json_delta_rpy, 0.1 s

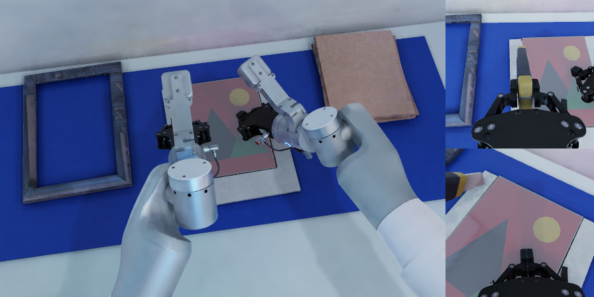R 666 -11 23, 59 46 -66, 62 -78 1, 0. L 599 106 128, 79 6 -61, 8 -100 1, 19. Camera 88 77 1013, 46 -4 -89, -8 -100 0

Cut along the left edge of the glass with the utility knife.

{"right": {"grip": 0.01}, "left": {"position": {"x": 4.9, "y": 0.2, "z": -0.4}, "grip": 0.00}}
